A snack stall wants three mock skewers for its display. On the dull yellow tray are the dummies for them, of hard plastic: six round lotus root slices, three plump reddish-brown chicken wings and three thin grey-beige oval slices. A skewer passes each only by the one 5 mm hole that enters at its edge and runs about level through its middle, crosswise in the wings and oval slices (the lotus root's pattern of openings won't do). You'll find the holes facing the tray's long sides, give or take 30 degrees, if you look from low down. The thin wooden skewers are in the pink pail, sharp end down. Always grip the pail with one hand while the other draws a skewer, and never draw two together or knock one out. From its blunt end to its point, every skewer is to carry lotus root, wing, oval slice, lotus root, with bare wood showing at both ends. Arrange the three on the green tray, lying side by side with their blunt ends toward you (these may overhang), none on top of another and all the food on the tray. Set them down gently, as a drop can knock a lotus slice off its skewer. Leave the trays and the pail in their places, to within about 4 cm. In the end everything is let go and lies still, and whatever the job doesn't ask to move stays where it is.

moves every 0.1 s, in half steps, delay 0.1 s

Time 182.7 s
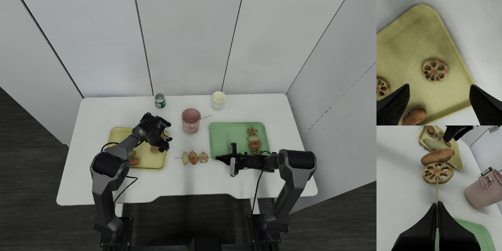C559 R540741348413540529500441581001 L467741363497600503584504446083

L494516508493478497500
L494516508493478497500
L496518509493474497500
L495520506493472497500
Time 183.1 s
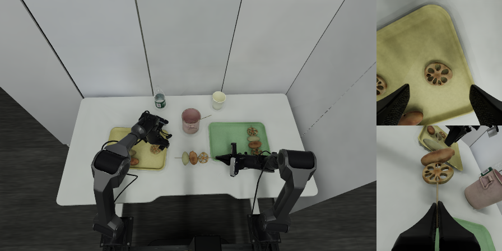C559 R540741348413540529500441581001 L467742365499600501590501456083

L497516503494480499500
L497510501494488499500
L498508499496494500500
L499506497496496500500
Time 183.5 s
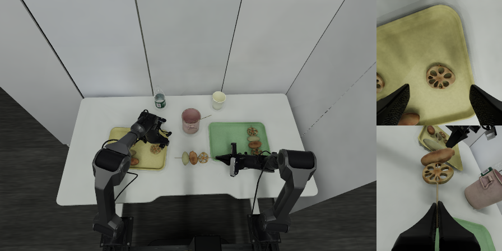C559 R540741348413540529500441581001 L466744366500600500593500463083

L499506497
L499506497
L499506497
L499504497
